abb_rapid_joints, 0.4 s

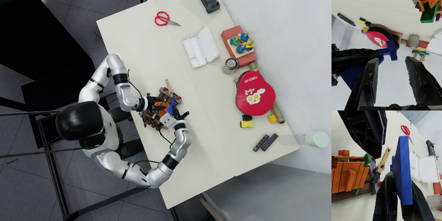R joints -74 -55 60 16 37 -22 53, 335 -11 201, 9 90 -42, 77 21 61, 5. L joints -93 56 -80 -46 54 22 -82, 299 20 203, 80 -19 -57, 4 96 -26, 35. Camera 240 -160 1040, 7 17 -98, 93 -37 0
T_ROB_R: MoveAbsJ [-73.5,-55.2,60.2,16.0,36.9,-22.1,52.6], vmax, fine, tool0;
T_ROB_R: g_MoveTo 4.5;
T_ROB_L: MoveAbsJ [-93.0,55.5,-79.8,-45.7,53.9,22.0,-82.0], vmax, fine, tool0;
T_ROB_L: g_MoveTo 34.6;

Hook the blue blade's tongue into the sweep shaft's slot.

T_ROB_R: MoveAbsJ [-74.0,-52.9,57.2,17.8,49.2,-4.6,59.0], vmax, fine, tool0;
T_ROB_R: g_MoveTo 0.0;
T_ROB_L: MoveAbsJ [-95.7,56.3,-84.4,-45.8,53.7,24.3,-79.7], vmax, fine, tool0;
T_ROB_L: g_MoveTo 35.6;
